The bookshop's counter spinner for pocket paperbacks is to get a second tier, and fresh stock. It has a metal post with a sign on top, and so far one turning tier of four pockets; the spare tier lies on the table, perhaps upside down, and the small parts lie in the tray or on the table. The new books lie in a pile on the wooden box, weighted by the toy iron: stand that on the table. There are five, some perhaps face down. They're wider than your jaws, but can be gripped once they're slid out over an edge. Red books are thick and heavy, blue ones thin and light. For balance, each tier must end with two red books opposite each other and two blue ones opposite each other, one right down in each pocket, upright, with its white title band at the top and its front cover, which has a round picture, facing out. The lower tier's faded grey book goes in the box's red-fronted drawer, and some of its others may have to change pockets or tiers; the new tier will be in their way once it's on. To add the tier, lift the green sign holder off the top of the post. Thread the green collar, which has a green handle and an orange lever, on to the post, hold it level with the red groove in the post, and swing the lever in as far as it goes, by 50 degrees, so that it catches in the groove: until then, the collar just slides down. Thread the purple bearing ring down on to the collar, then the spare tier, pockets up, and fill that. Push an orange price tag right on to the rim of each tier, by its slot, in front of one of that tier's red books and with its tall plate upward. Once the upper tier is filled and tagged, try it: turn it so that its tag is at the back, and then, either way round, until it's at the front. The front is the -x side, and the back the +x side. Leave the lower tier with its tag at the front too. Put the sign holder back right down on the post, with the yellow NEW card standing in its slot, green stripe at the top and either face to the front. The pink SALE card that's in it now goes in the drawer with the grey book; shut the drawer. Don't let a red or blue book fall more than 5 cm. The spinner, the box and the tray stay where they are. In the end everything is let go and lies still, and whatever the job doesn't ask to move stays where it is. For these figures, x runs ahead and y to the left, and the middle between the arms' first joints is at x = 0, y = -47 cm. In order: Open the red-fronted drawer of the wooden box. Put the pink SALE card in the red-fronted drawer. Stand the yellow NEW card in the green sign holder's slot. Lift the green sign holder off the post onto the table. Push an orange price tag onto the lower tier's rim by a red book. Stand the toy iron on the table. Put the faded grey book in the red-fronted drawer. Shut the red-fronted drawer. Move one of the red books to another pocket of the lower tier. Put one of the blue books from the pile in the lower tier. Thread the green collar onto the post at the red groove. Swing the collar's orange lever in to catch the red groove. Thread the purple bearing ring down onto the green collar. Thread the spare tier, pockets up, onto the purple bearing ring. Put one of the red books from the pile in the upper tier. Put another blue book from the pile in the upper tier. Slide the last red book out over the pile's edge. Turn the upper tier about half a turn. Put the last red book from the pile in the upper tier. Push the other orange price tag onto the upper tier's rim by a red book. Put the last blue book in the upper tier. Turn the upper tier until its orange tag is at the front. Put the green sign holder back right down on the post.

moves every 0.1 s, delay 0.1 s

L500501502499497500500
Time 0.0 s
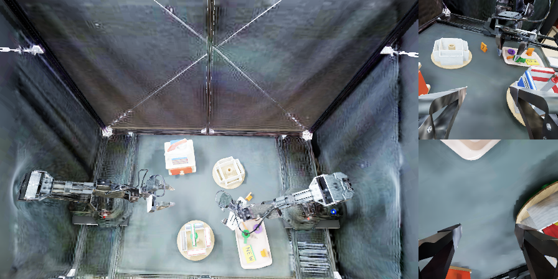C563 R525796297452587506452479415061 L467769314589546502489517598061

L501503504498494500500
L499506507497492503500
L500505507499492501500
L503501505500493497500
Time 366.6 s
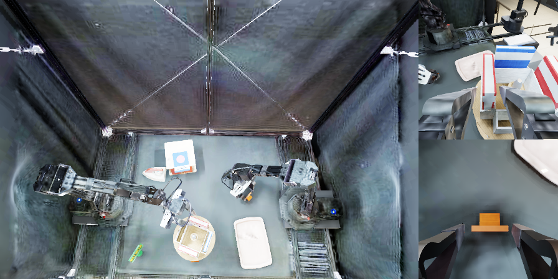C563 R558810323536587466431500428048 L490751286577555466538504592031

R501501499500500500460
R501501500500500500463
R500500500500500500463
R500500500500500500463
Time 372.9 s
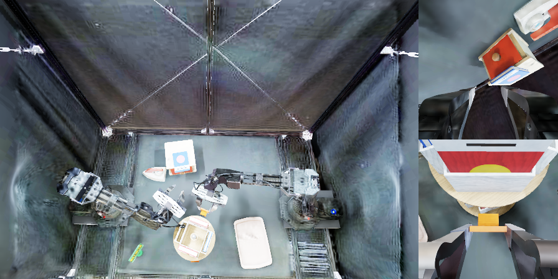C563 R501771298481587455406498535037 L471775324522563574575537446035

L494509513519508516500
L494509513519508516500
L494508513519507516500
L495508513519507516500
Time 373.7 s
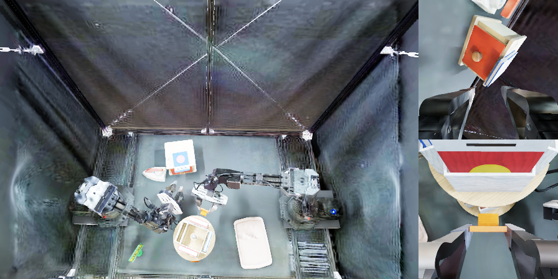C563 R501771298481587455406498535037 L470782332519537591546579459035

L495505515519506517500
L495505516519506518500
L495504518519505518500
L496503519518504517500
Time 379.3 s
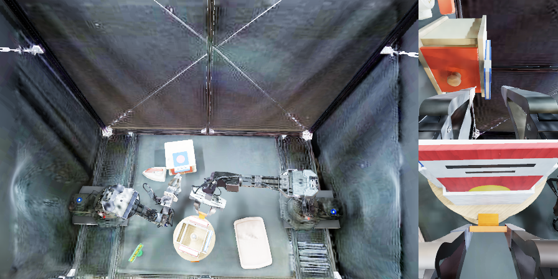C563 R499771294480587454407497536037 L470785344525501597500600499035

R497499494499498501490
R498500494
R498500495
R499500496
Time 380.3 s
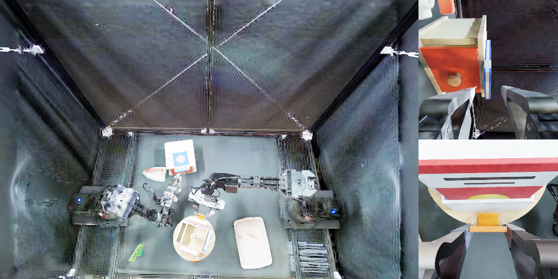C563 R498771292480586453406497535037 L470785344525501597500600499035

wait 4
R500500500500500500515
R500500500500500500515
R500500499500500500513
R500498502
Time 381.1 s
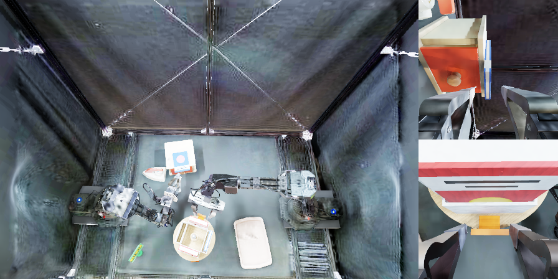C563 R498771291481586453406497533050 L470785344525501597500600499035

R500498504
R500498504
R500498503
R500498503
R500498503
R500499502
R500498502
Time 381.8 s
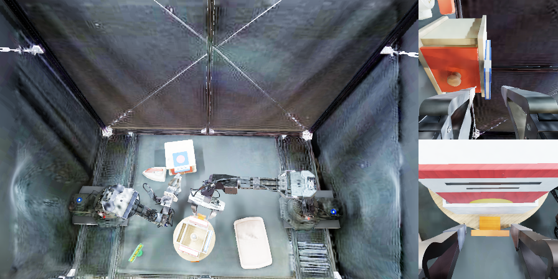C563 R498771291481586453406497533051 L470785344525501597500600499035

hold
hold
hold
hold
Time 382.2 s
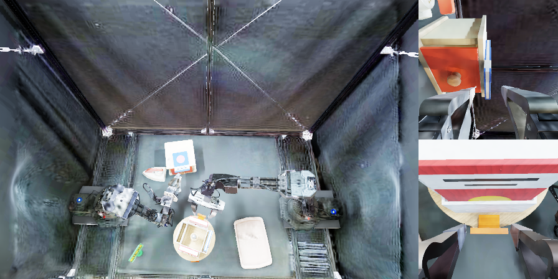C563 R498771291481586453406497534051 L470785344525501597500600499035

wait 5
L502499507
L503499513
L502499514
L502499513
L502499511
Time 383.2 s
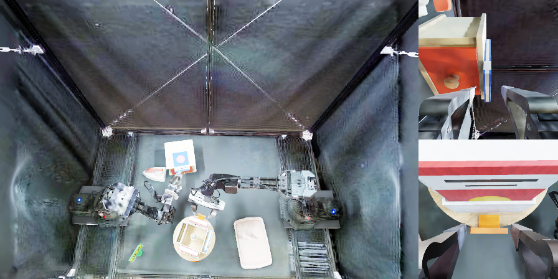C563 R498771292481586453406497534051 L471785347525501597500600500035

L502499511
L502499511
L501499511
L501499511
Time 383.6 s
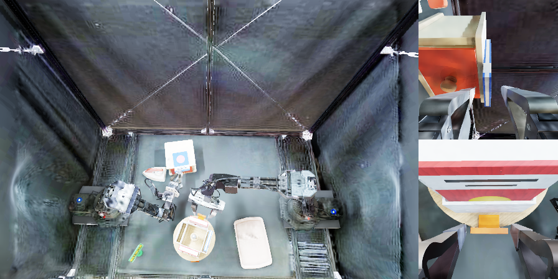C563 R498771292481586453406497534051 L472785350525501597499600500035

L502499510
L501499507
L501499504
L500499502
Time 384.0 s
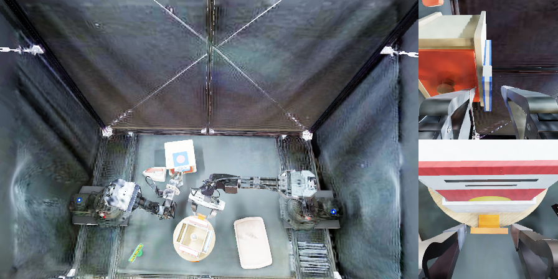C563 R498771292481586453406497534051 L472785352525501597499600500035

L500499502
L500499502
L500499502
L500499502
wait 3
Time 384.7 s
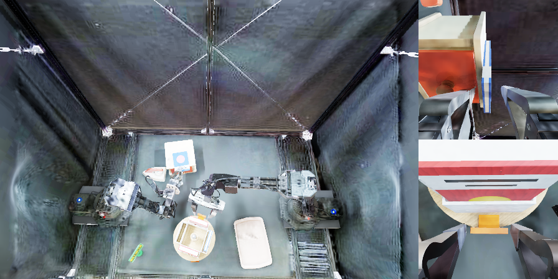C563 R498771292481586453406497534051 L472785353525501597499600499035

hold
L501500500500500500464
L500500500500500500464
L500500500500500500479
L500500500500500500490
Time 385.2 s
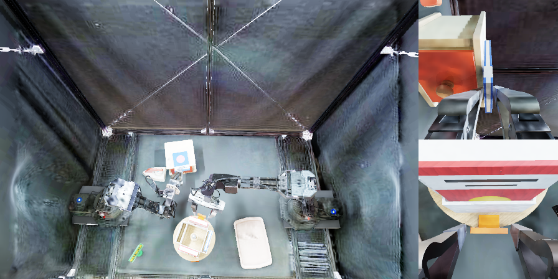C563 R498771292481586453406497534051 L472785353525501597499600499011

L500500500500500500490
L500500500500500500490
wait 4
R502490505 L501494497
R505480511 L502489494
R504465512 L500482485498499498490
R502456510 L499477477496498497490
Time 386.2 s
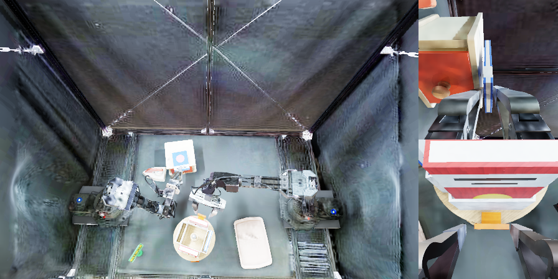C563 R499768293482586453406498533051 L472783352523501597499600499011

R508455503500500503500 L496477473493496494490
R515459499500499505500 L492478475491494492490
R518463498500499505500 L490482478490493492490
R526471496500499504500 L490482478489493492490
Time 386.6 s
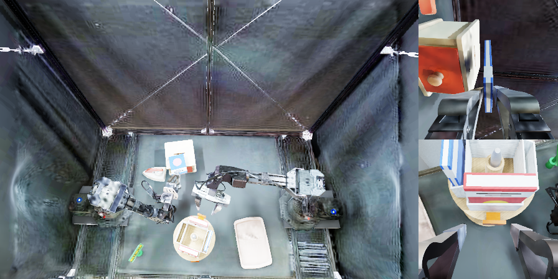C563 R503753294478586453406494532051 L469776345518509598505599490011

R533480495500499503500 L491482478489493492490
R535485494500499503500 L492481477489493492490
R537490492500498503500 L493481477490493492490
R538493491500498503500 L494481476489492491490
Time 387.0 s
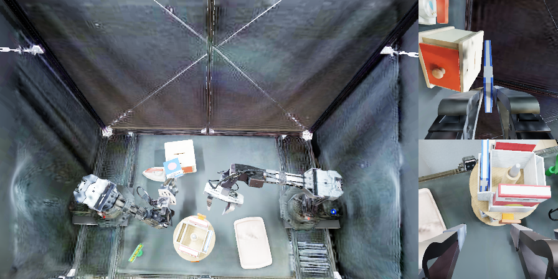C563 R514744292475585453406489531051 L465769338510520597515596478011

R538495490500498503500 L494481476489493491490
R539498490500498503500 L495480476489493492490
R539500490500498503500 L496480475489493492490
R538502489499498503500 L496480476489493492490
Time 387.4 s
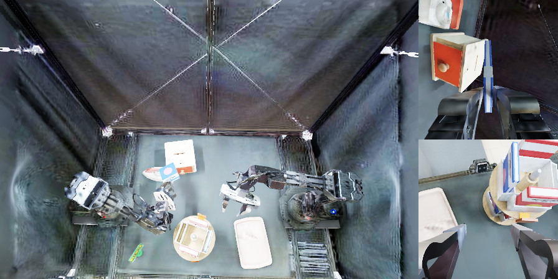C563 R528740290470583454406483530051 L462763331503532595527591468011

R538503489499498503500 L497480475489493492490
R538505489500497502500 L498480475489492491490
R538505489500497502500 L499480475489493491490
R538505489500497502500 L499480475489493491490
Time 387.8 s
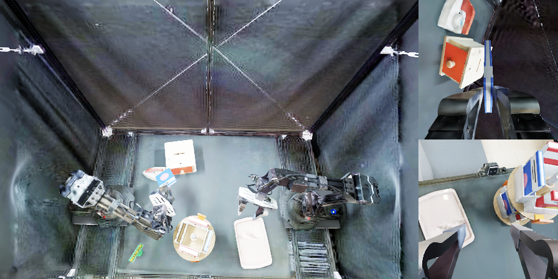C563 R542739287466582453407478528051 L460756324497544590539583460011

R538505490500497502500 L500480474489493491490
R536506490500498502500 L500479474489492491490
R537504490500498501500 L501480474489492491490
R537503490500498500500 L502480474489492491490
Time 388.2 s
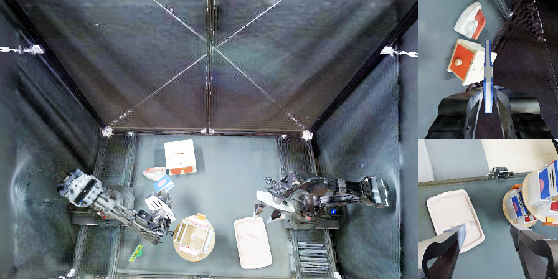C563 R557737283462579453408471526051 L459750316493556583550574454011

R536501491500498500500 L502480474489493491490
R522505494 L503477470487491489490
R507507497500498497500 L504474466485490488490
R498508499500499496500 L504482474489493492490
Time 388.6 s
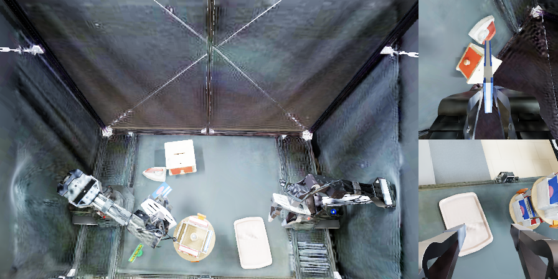C563 R568735281459578452409467525051 L459742308491568573563561451011

R496509499500499496500 L506483473489493492490
R496508499500499496500 L509481468487491491490
R496508499500499496500 L507485474490494493490
R497507499500500497500 L509485473489494492490
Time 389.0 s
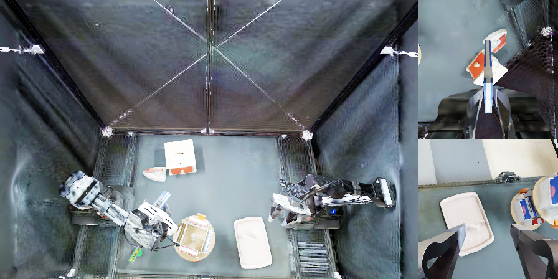C563 R568736281460578452408468524051 L461735300492578562573547451011

R498505499 L512483468487491490490
R499502500 L510487474490493492490
R499501500 L514488472489493492490
L519487467487491491490
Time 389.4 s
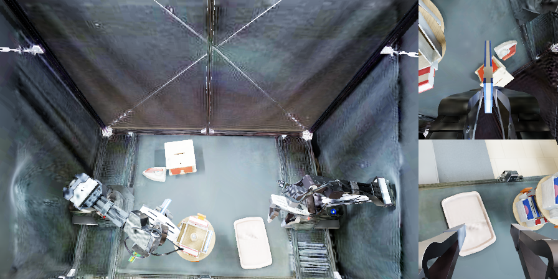C563 R568737280462579452408470524051 L463730292494586551581534453011

L515491474490494493490
L517496477490494493490
L521499477489493492490
L522500479489493492490
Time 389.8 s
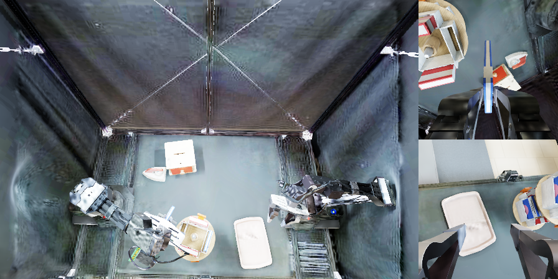C563 R568737281462579452408470524051 L469727284498592540587521456011

L516500487493495495490
L514504491494496495490
L513507493493496495490
L514508493493496495490
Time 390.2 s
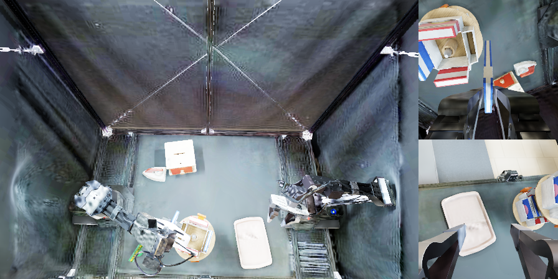C563 R568737281462579452408470524051 L473727280501595532591512460011

L511508495495496496490
L509508495496496497490
L509508495496497497490
L509507496496497497490
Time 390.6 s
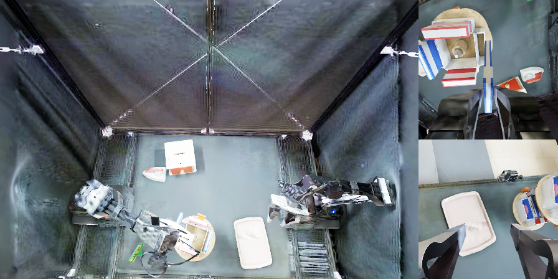C563 R568737281462579452408470524051 L477729279504596527593506463011

L509507496496496497490
L506504497496497498490
L503503497497498499490
L502502498
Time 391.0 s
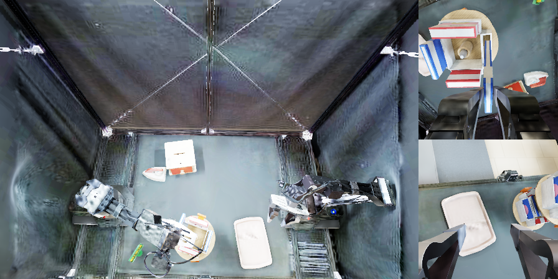C563 R568737281462579452408470524051 L479731278505597524594503465010

L501501497
L501500497
L501500497
L501500498
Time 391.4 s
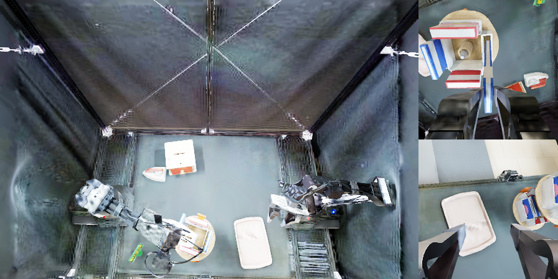C563 R568737281462579452408470524051 L479731278505597523594503466010

L501500498
hold
hold
hold
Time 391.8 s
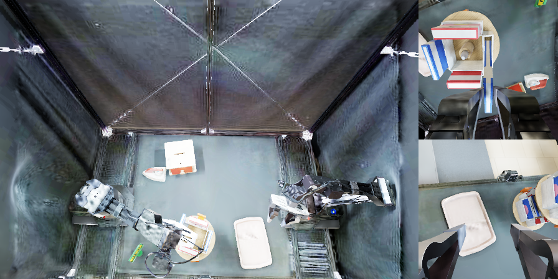C563 R568737281462579452408470524051 L479731278506597522594502466010

L500503500
L500506501501499501490
L499506501
L499506501
L499508500
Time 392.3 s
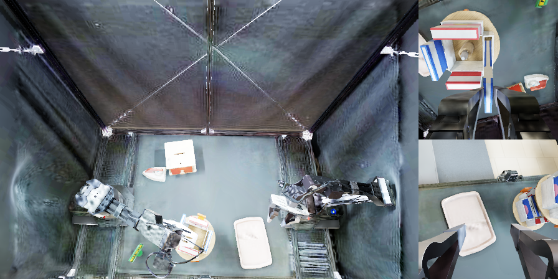C563 R568737281462579452408470524051 L479733278505597523594503467010

L499507500
L498505500
L498505500
L498503501
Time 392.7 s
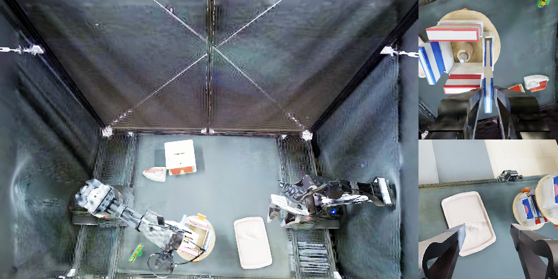C563 R568737281462579452408470524051 L480736278504597523594504467010

L498502501
L498501502
L499500503
L499499504
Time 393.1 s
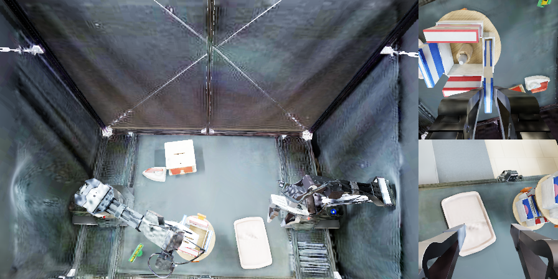C563 R568738281462579452408470524051 L480738278504597523594504467010

L499498505
L499498504
L498499503
L498500501501500499490
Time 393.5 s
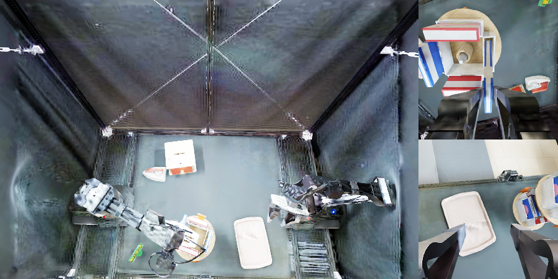C563 R568737281462579452408470524051 L480738278504597523594504467010

L498501499503501499490
L497501498504501498490
L496502496505501498490
L496503496506501497490
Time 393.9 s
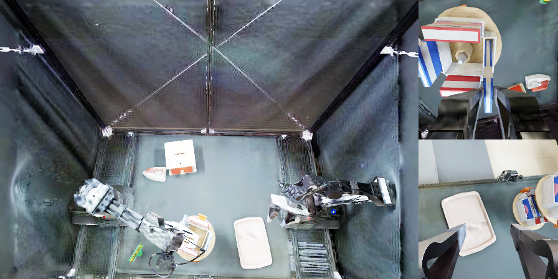C563 R568737281462579452408470524051 L480739278505596526594504467010

L496504495506501497490
L497503496504501498490
L496502497504500498490
L497503497505500498490
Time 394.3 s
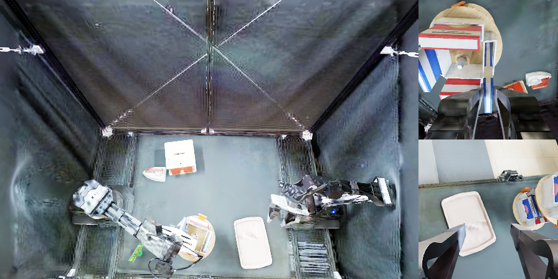C563 R568738281462579452408470524051 L479742277507594532594504467011

L497502497504501498490
L497503496505501498490
L497504496506501498490
L498502497504501498490
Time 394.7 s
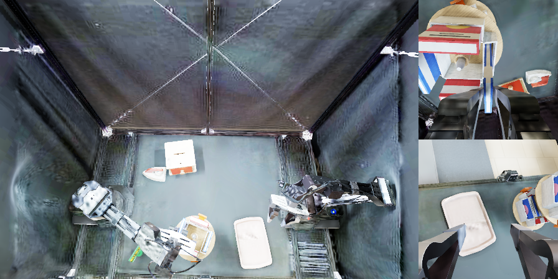C563 R568738281462579452408470524051 L479743276510592537595503468011

L498501498
hold
hold
hold
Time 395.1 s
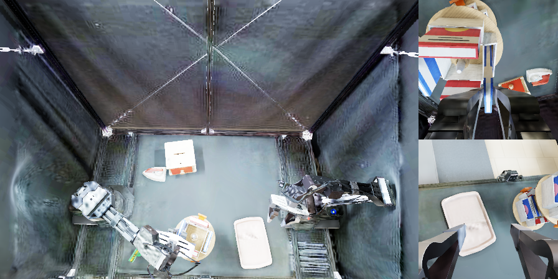C563 R568738281462579452408470524051 L478743275511591539594503467011

L498505501
L498509501
L498510500
L498508500
L498507500
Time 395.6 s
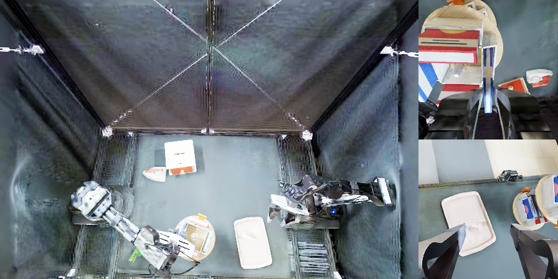C563 R568738281462579452408470524051 L478747275511591540594503467011

L498506500
L499505499
L499505499
L500504499
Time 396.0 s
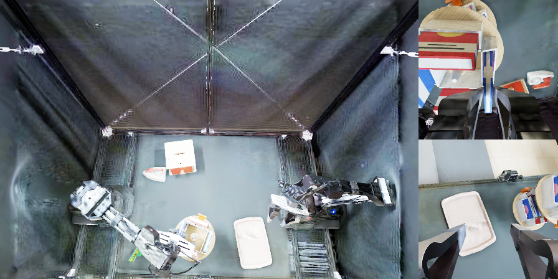C563 R568738281462579452408470524051 L478750275511591540594503467011

L499502499
hold
L499499499500500500515
L499499499500500500515
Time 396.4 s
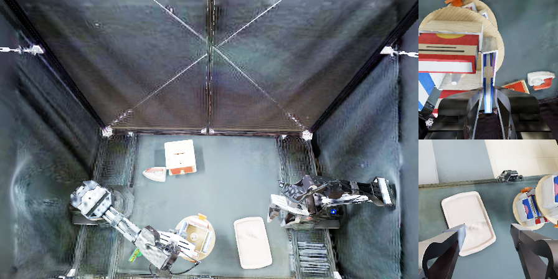C563 R568738281462579452408470524051 L478751275511591540594503467012

L499499499500500500512
hold
hold
hold
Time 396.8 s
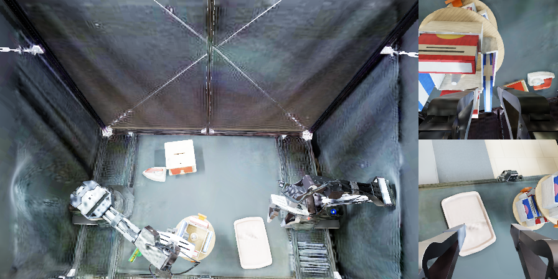C563 R568738281462579452408470524051 L478751275511591540594503467024

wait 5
L500489496
L498479491
L498468491498501499500
L500466493
L506467497492502498500
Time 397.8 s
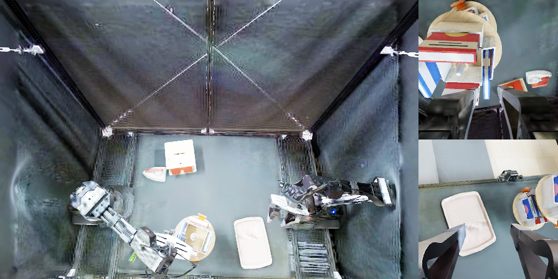C563 R568738281462579452408470524051 L477743273512592538595501467024

L510469500487503496500
L523473505483502494475
L532473509481501492475
L539484511483500493488
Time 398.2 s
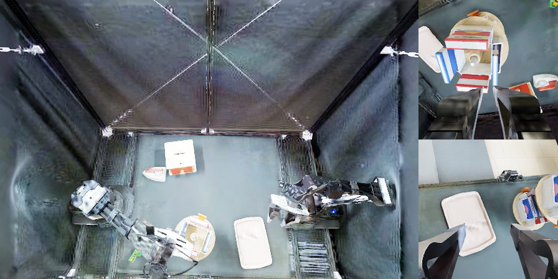C563 R568738281462579452408470524051 L481731272518596523593491464006

L543495511485500495500
L542504509488501498500
L541513508489502500500
L539520508490503501500
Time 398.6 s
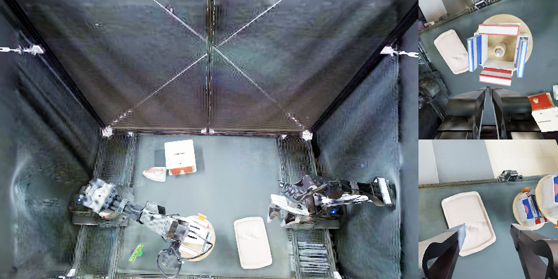C563 R568738281462579452408470524051 L492727275524597507592479467000

L535522507490502502500
L525517506493501501500
L517517504495502502500
L512519501495503503500
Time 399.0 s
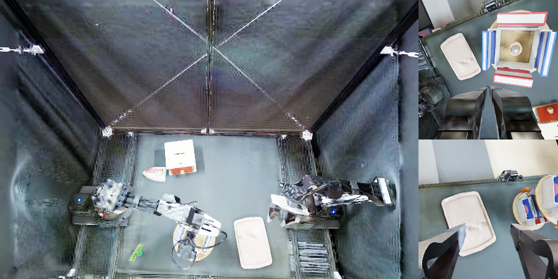C563 R568738281462579452408470524051 L504732278523597495591477467000

L511521501495502504500
L509521503497501505500
L507520503497501505500
L506518502498502504500
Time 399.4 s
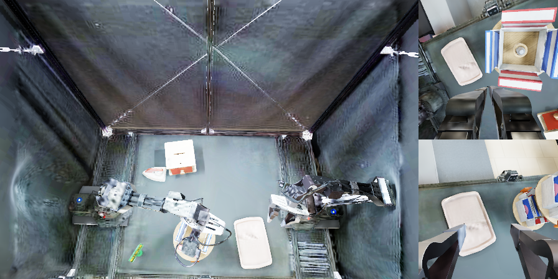C563 R568738281462579452408470524051 L506736278520597490591478466000

L505516503498502503500
L505517503498501504500
L505517503498501504500
L505516503498501504500
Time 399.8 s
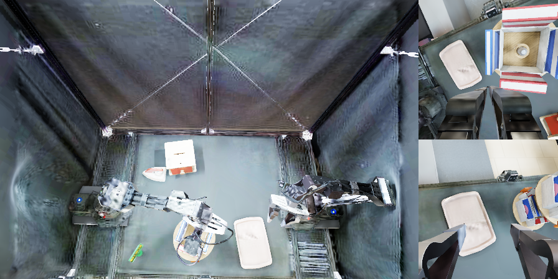C563 R568738281462579452408470524051 L508739278518598487591479464000

L503512503498500503500
L503510502
L502508502
L502508502
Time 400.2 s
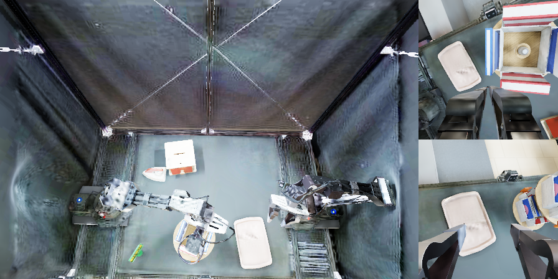C563 R568738281462579452408470524051 L508741278517598486591479464000

L502507502
L501507502
L501506502
L501505501
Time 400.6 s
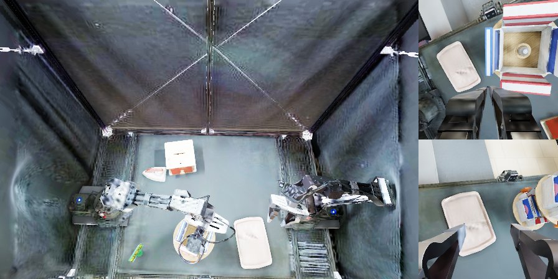C563 R568738281462579452408470524051 L508742278516598486591480465000

L500502501
hold
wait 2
L499506497
L499511494
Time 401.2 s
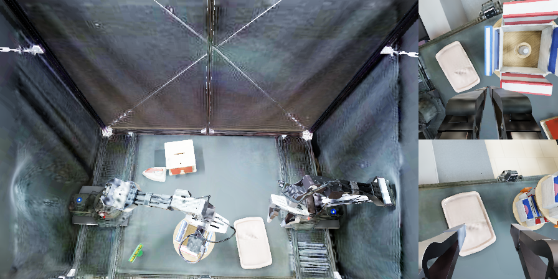C563 R568738281462579452408470524051 L508743278515598485592481465000

L500514495
L500511496
L499506499500499498500
L498503500500498498500
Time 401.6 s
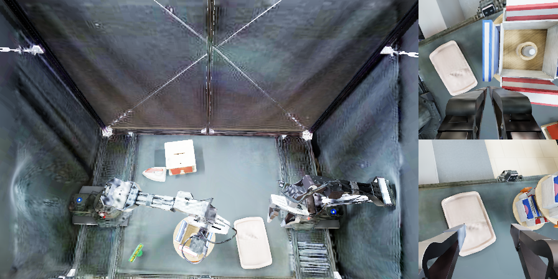C563 R568738281462579452408470524051 L509751278513598486592483466000

L495497503499493499500
L493493505499489499500
L491491507498486500500
L491491508498485500500
